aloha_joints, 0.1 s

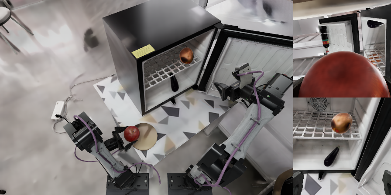R joints -44 86 93 -56 -64 -50, 345 -275 391, 83 44 -33, 49 -87 7, 90. L joints 44 122 41 -75 75 -14, 218 137 93, 50 -86 -10, 86 49 14, 79. Camera -94 37 962, 53 2 -85, 0 -100 -2
[0.777, 2.134, 0.708, -1.313, 1.304, -0.249, 0.88, -0.760, 1.499, 1.619, -0.971, -1.110, -0.876, 1.00]

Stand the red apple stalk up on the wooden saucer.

[0.680, 2.330, 0.783, -1.299, 1.299, -0.261, 0.80, -0.580, 1.355, 1.237, -0.323, -0.773, -0.451, 0.91]
